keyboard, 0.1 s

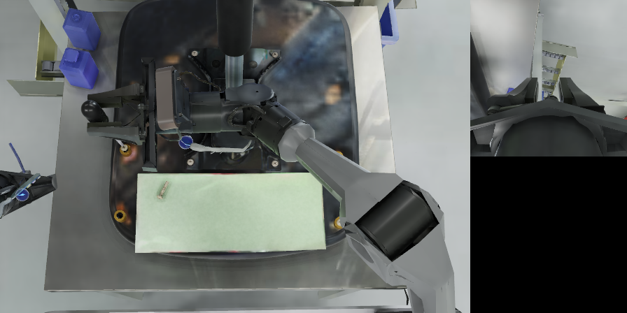R -191 696 280, -100 -7 -6, 6 2 -100, 25. L -337 789 211, -10 87 48, -98 -1 -19, 22. Camera 919, 0 95 30, 100 0 0

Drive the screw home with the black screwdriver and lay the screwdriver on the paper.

R> f3 w1 e2 x25
